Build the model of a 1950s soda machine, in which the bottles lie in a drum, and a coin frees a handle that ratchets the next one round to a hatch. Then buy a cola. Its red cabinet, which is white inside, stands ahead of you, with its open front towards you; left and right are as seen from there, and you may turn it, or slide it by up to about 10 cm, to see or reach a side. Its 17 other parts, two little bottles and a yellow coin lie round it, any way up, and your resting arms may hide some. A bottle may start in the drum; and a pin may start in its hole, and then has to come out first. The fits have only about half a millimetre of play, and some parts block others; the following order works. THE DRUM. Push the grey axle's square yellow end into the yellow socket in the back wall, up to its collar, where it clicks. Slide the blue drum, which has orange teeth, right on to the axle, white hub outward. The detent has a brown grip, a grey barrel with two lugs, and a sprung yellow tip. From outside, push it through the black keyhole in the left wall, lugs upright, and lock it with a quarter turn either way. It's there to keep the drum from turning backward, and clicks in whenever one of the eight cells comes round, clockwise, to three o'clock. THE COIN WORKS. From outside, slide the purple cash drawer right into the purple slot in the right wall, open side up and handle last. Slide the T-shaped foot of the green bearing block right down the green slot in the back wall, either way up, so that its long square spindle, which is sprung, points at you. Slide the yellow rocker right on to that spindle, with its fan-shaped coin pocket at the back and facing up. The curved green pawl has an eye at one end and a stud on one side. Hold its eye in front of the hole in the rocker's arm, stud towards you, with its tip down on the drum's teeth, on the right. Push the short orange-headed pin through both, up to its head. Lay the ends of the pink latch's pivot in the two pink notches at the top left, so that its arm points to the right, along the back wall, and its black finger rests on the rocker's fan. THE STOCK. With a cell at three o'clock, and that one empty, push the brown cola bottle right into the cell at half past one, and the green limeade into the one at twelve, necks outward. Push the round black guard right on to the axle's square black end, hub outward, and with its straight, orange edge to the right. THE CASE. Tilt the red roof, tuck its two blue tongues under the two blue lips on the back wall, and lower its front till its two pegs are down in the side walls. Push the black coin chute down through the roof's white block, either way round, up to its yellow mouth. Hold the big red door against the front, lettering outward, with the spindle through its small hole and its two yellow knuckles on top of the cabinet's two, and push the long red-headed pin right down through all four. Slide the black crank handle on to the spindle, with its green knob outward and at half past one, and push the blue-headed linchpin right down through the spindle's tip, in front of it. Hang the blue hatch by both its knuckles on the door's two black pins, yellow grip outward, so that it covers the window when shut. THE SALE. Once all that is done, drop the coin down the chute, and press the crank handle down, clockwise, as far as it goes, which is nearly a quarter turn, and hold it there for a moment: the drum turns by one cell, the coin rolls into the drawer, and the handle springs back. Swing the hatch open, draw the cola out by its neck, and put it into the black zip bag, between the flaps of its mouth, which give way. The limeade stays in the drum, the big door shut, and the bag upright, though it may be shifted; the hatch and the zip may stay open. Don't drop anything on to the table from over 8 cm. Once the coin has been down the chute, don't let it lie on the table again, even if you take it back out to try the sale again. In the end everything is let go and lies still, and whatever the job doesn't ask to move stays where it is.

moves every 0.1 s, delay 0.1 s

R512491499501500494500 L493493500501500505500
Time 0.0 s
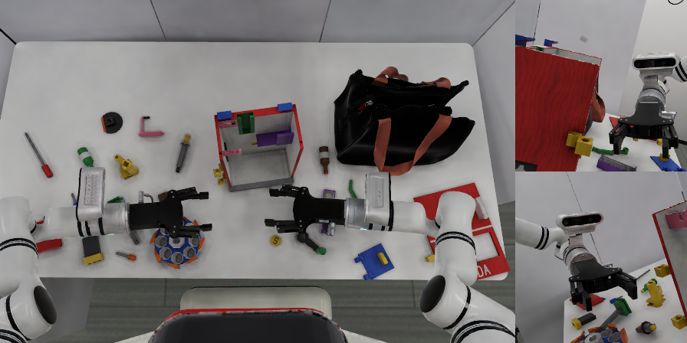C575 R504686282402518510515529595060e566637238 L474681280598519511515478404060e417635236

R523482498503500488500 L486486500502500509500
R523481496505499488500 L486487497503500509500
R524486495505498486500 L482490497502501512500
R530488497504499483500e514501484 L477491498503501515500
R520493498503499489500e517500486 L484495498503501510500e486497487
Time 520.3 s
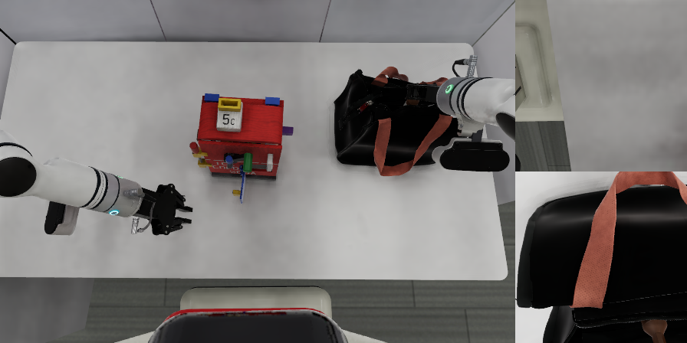C575 R575665335503587550400500505010e605589251 L465678277547588494505504600016e388578254

hold
R500508499499500500492
R500516499497500500492
R500521498496500500492
R499520498497500501492
R498520502494500501492
R501522506491500501492
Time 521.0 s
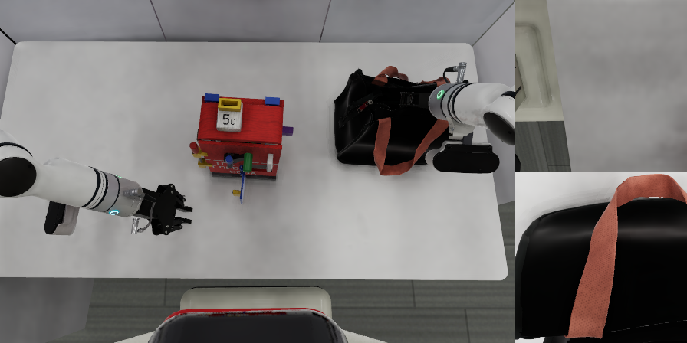C575 R575673334502589545400500505010e603592253 L465678277547588494505504600016e388578254

R499521506490500501492
R498519504490501501492
R498518504494501501492
R498518504
R499518505
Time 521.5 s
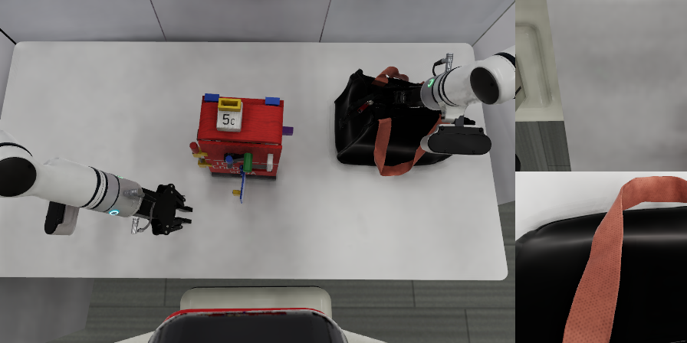C575 R575682337501594533400500505010e595595261 L465678277547588494505504600016e388578254

R499518505
R499516506
R499513505
R499510504
R499506502
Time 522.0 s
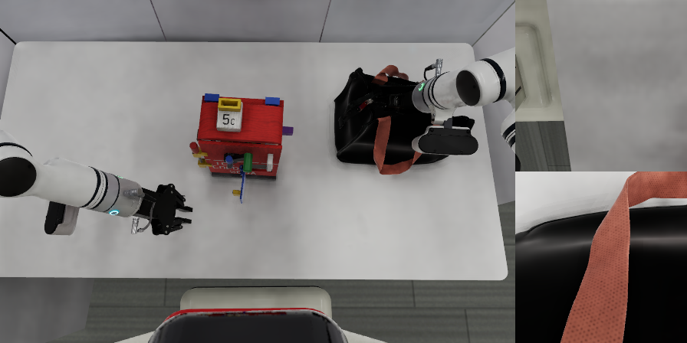C575 R575691339501594533400499505010e590600263 L465678277547588494505504600016e388578254

R500505502
R501505503
R500506503
R499506502
R499507502
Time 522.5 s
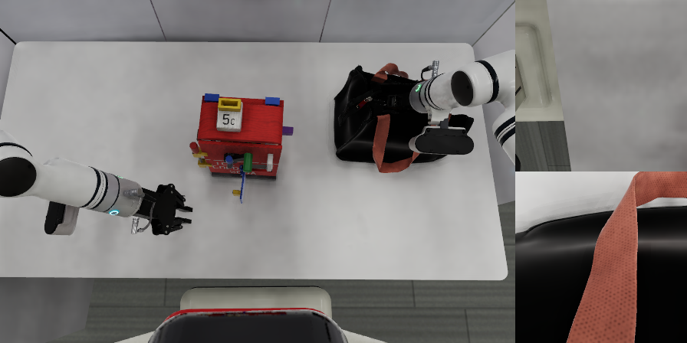C575 R575694340501594533400500505010e588601264 L465678277547588494505504600016e388578254

R500505502
R499502501
hold
hold
hold
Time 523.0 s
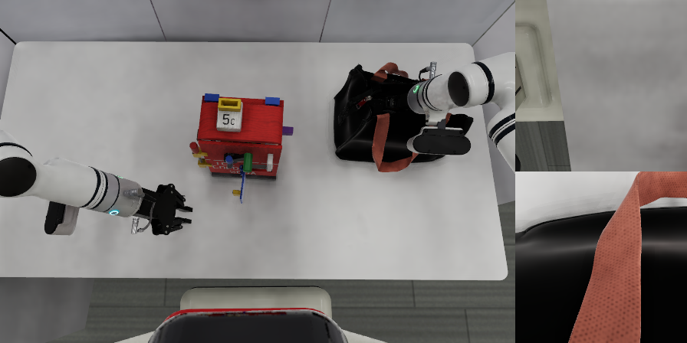C575 R575696341501594533400499505010e587602264 L465678277547588494505504600016e388578254

hold
hold
hold
hold
hold
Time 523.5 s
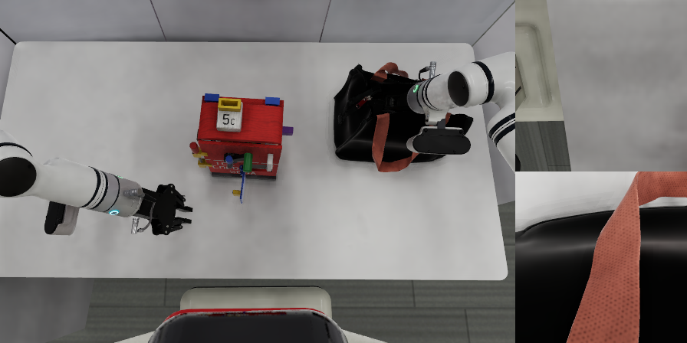C575 R575696341501594533400499505010e587602264 L465678277547588494505504600016e388578254

hold
hold
R501500500500500500514
R501500500500500500511
R500500500500500500508
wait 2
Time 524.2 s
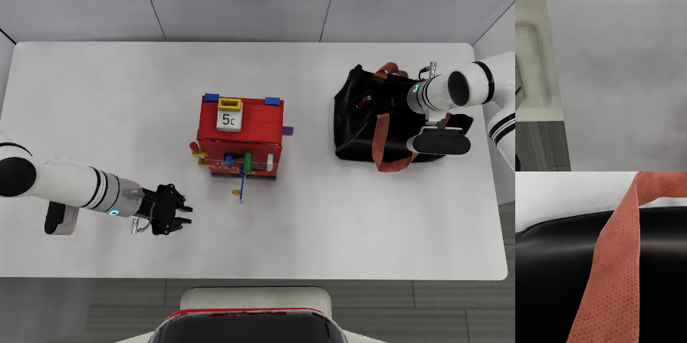C575 R575696341501594533400499505019e587602264 L465678277547588494505504600016e388578254

hold
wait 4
R500489496
R500479492
R502473491
R504473491
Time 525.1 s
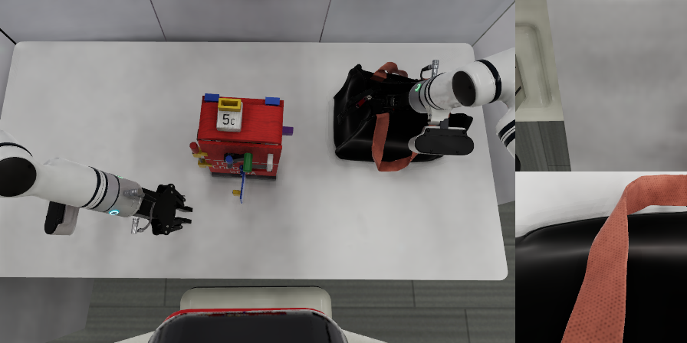C575 R574690339500594533400499505019e590600263 L465678277547588494505504600016e388578254

R503473491
R502473491
R502473491
R502473490
R503474490
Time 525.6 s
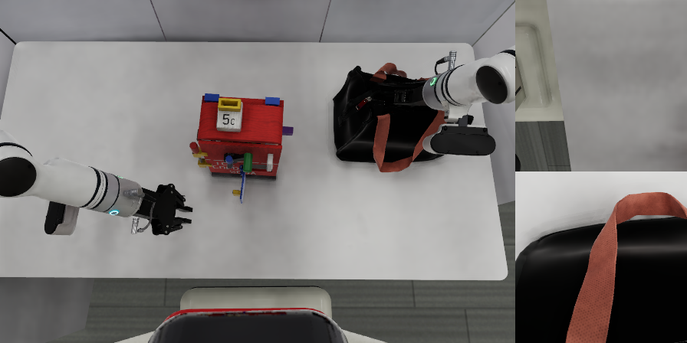C575 R574677335501594533400499505019e597592260 L465678277547588494505504600016e388578254

R502474490
R502473490
R502473490
R502473491
R502473491
